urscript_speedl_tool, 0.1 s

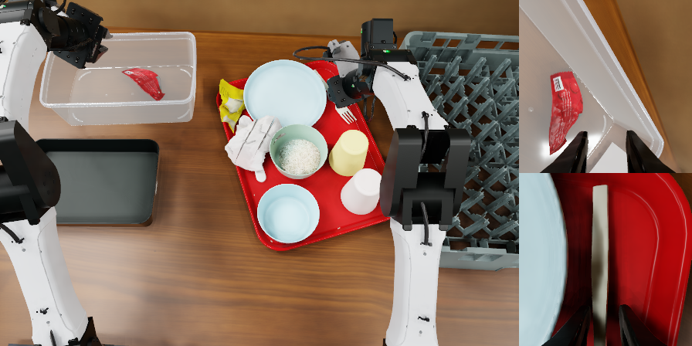R 169 797 550, -28 88 38, 89 9 45, 21. L -315 663 586, 22 79 58, 46 -60 65, 25. Camera 817, 0 91 41, 100 0 0

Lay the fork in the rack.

speedl(in_tool([0.000, 0.000, 0.000, 0.00, 0.00, 0.00]), a=5) # right
rq_move(223) # right
speedl(in_tool([0.000, 0.000, 0.000, 0.00, 0.00, 0.00]), a=5) # left
rq_move(188) # left
